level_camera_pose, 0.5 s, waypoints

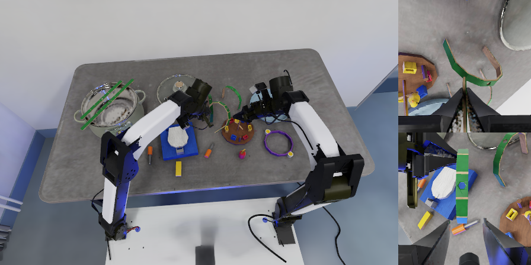R 129 690 469, -72 66 22, 63 49 60, 32. L 7 737 534, 25 83 50, -50 -33 80, 3. Camera 891, -2 87 50, 100 2 0
R532672367428566522563549560032 L502684384525583550450467580003

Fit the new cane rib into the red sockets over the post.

R532671367428565523563549560032 L502684384525583550450467580000
